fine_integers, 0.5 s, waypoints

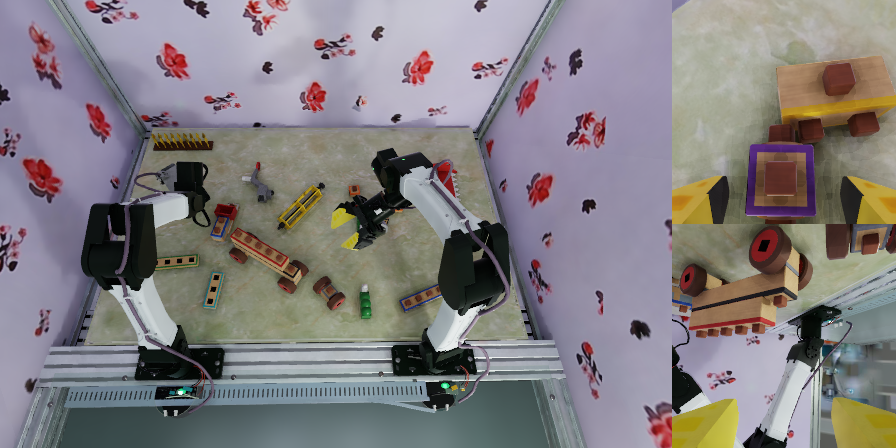R 251 -79 187, -30 76 -57, -91 -41 -8, 48. L 455 372 30, 53 47 -70, 67 -75 0, 58. Camera -121 -44 912, 48 -3 -88, -2 -100 2
25089,-7907,18652,-20302,12484,9908,4770,45494,37213,2985,-24974,-9534,-10410,5809

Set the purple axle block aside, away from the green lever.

25136,-7930,18684,-20243,12514,9894,4774,46374,37904,1782,-25081,-9460,-10186,5738
